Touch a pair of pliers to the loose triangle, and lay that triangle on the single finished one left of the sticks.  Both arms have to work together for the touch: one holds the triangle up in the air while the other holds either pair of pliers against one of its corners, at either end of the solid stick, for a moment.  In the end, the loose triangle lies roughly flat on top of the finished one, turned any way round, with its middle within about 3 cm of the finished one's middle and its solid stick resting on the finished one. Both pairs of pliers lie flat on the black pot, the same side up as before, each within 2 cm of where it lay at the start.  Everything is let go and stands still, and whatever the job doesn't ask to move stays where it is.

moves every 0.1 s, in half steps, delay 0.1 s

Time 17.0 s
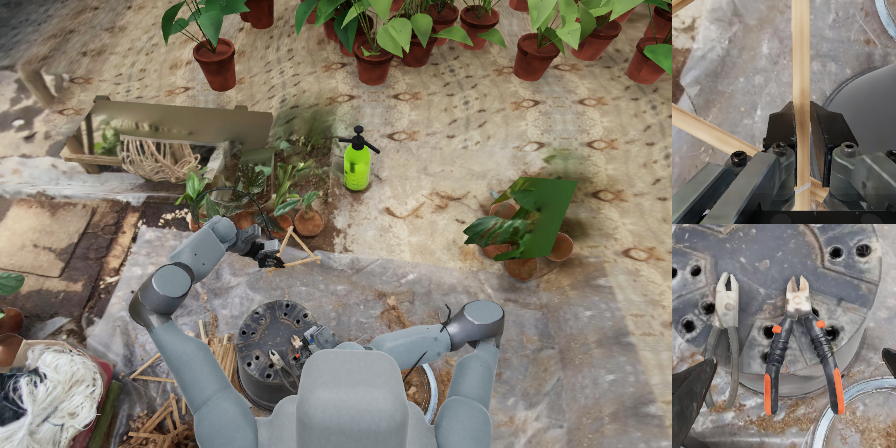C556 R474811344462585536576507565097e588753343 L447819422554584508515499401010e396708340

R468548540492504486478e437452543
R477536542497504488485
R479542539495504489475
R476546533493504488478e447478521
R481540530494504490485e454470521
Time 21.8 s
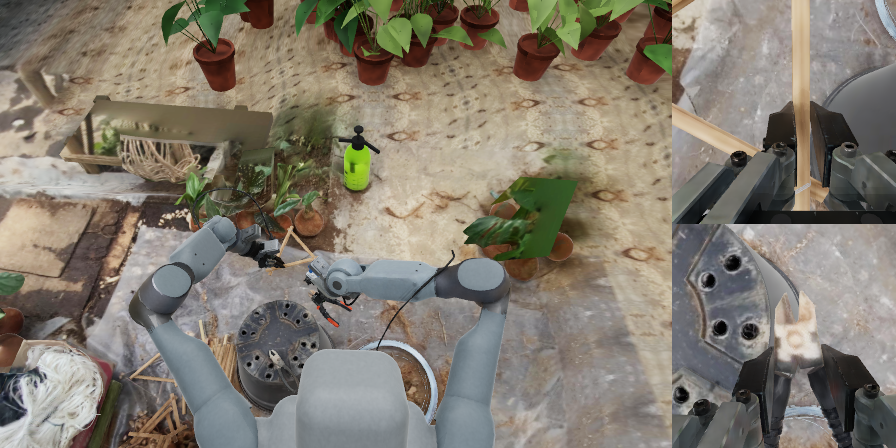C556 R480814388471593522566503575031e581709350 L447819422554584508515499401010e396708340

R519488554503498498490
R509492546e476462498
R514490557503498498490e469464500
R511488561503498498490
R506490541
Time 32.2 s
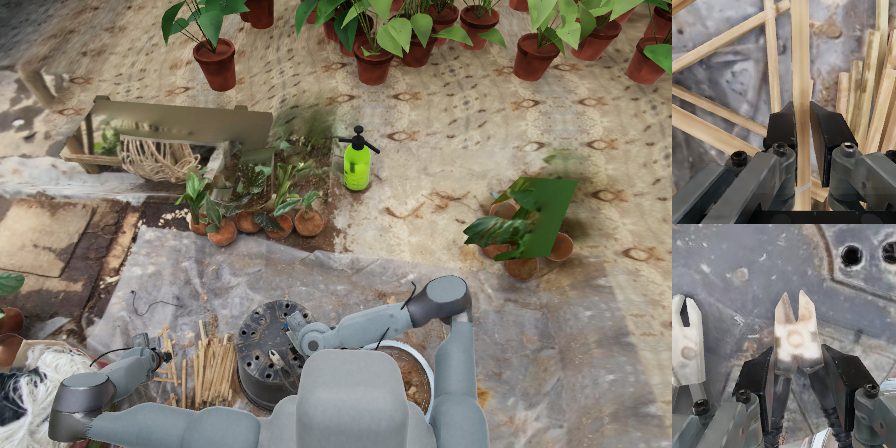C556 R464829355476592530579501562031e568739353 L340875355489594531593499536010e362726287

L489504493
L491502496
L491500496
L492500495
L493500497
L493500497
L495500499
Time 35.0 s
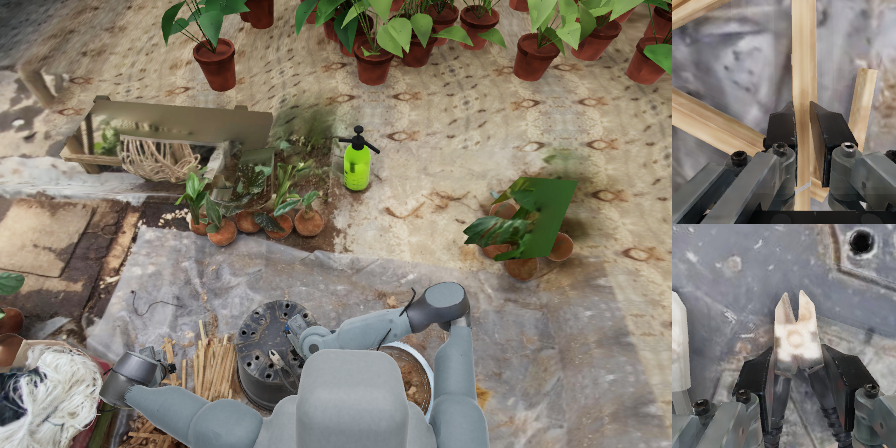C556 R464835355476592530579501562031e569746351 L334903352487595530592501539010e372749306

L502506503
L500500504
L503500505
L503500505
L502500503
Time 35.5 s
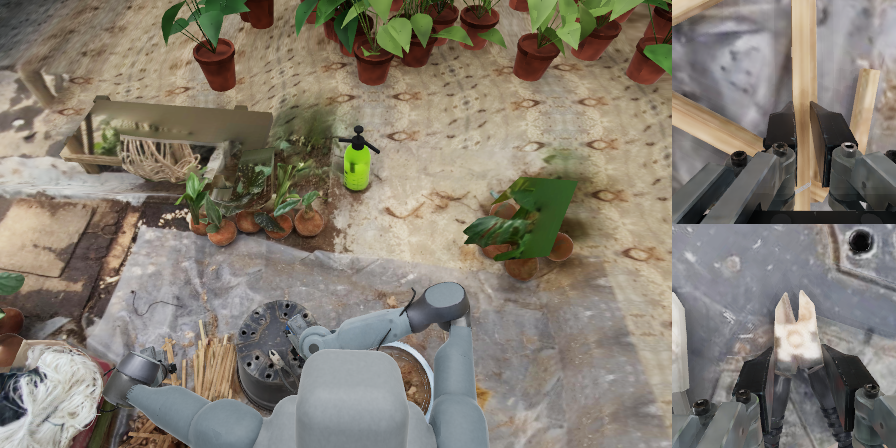C556 R464835355476592530579501562031e569746351 L334904353487595530592501539010e373750307

hold
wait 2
R500500500500500500515 L503500501
R500500500500500500515 L505500501
R500500500500500500513 L504500502500500500519
R503500501500500500505 L501500502500500500519
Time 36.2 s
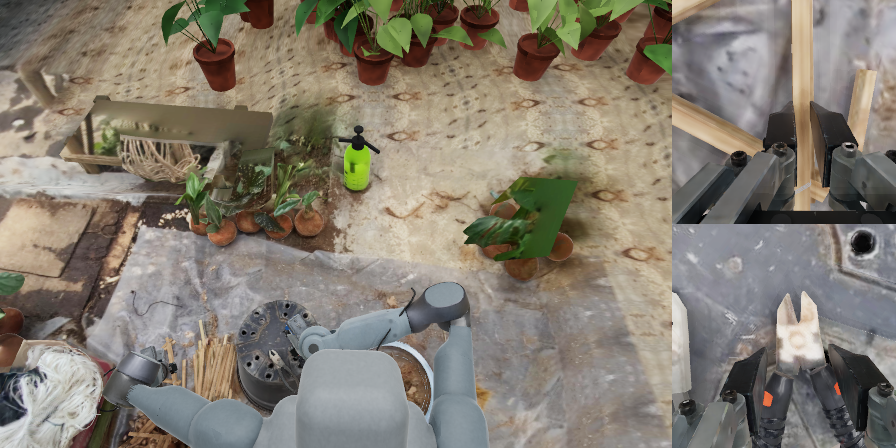C556 R464835355475592530579501562040e569746351 L335904353487595530592500539010e373750307

L501498502500500500516
L501500502500500500505
hold
hold
hold
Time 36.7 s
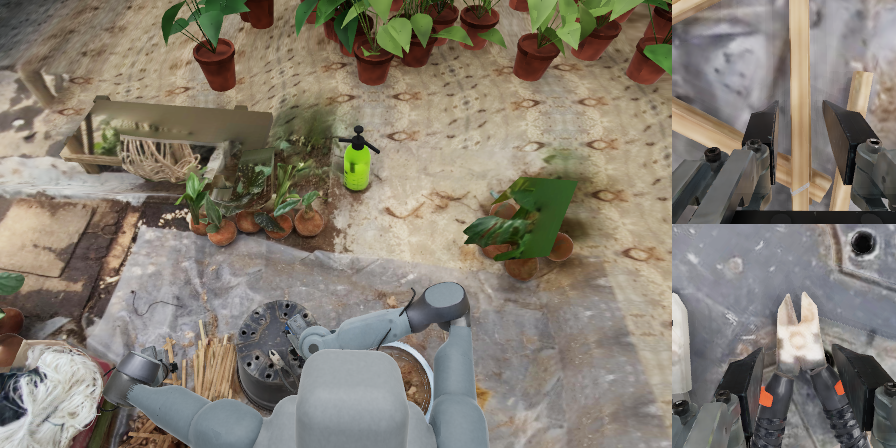C556 R464835355475592530579501562044e569745352 L335904353487595530592500539028e372749307

hold
L499500498
R502478499 L499478498
R502458499 L500456500
R502432503502500499509 L500434500502498499511
R508420505502500499509 L506426499501498497511
R512408504503500501518 L509412499501500497522
R518402503502500503513 L510404501501500497517e466432413
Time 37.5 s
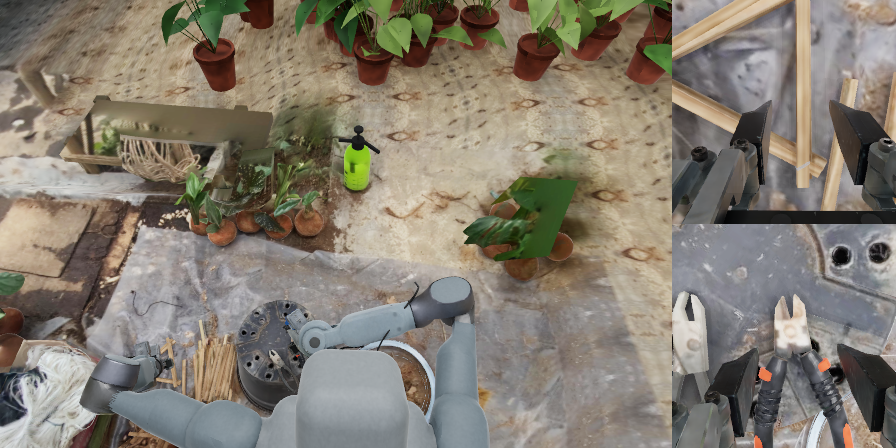C556 R466822355477593529579500561053e570738353 L334890353486594530592501539039e367738300

R513418502502498503514 L513422502501500497518e474452420
R509438504503498501508e509428504 L513442511503498498510
R503470501502500499505e500446504 L513472511503500498506
R502486508 L508490505
L503500498
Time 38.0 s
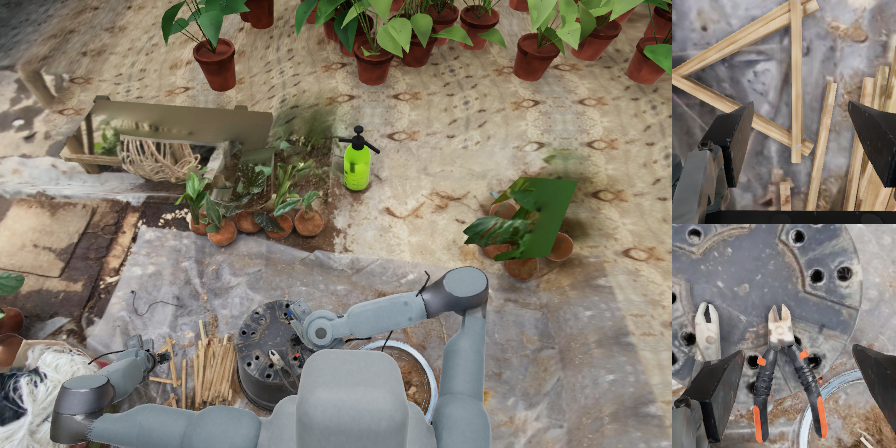C556 R469807355476592530579501561069e574726353 L335875353487594530592500539060e362728286

hold
hold
hold
hold
hold
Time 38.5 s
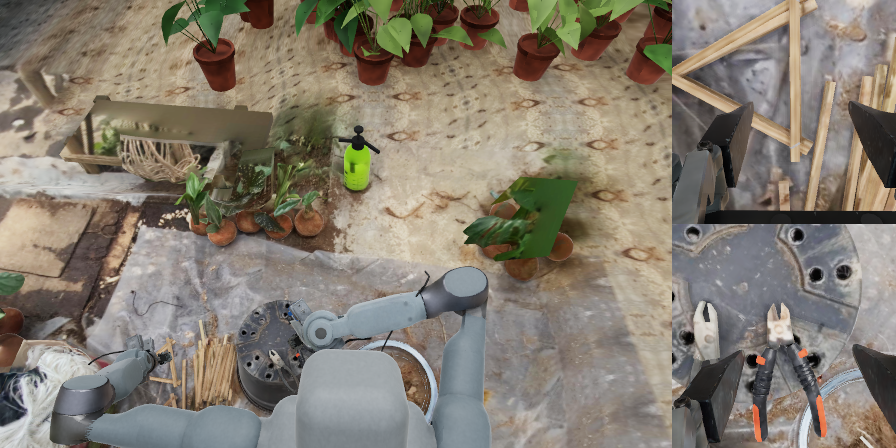C556 R469807355476592530579500561069e574726353 L335875353487594530592500539060e362728286

hold
hold
hold
hold
hold
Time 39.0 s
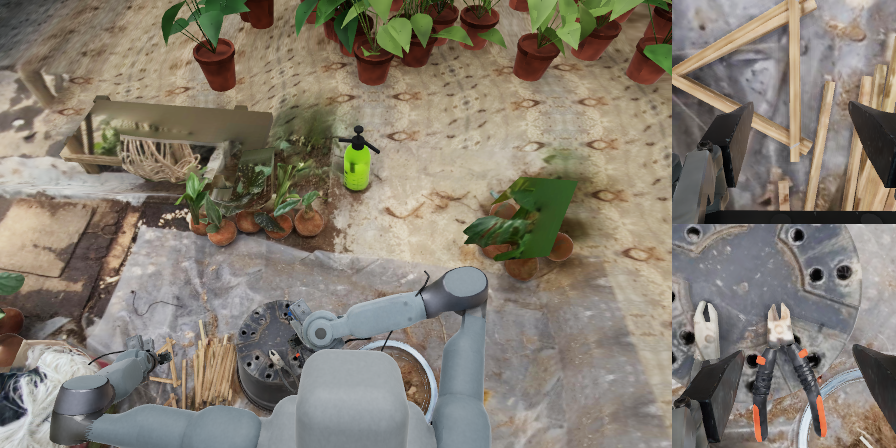C556 R469807355476592530579500561069e574726353 L335875353487594530592500539060e362728286

hold
hold
hold
hold
hold
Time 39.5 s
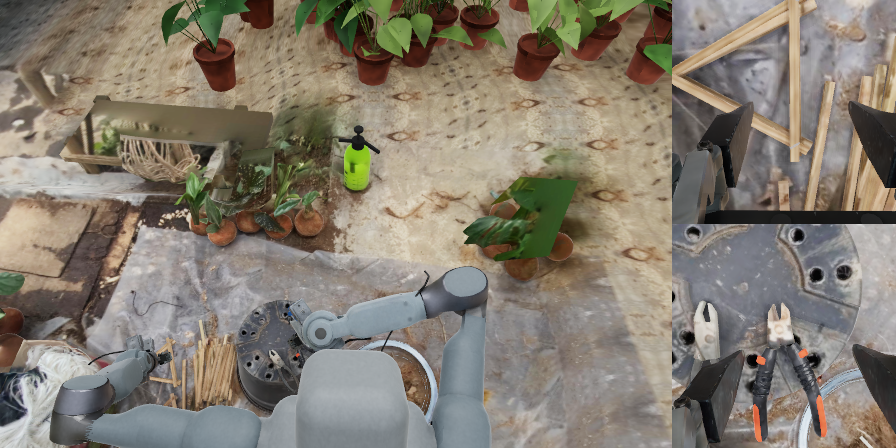C556 R469807355476592530579500561069e574726353 L335875353487594530592500539060e362728286

done
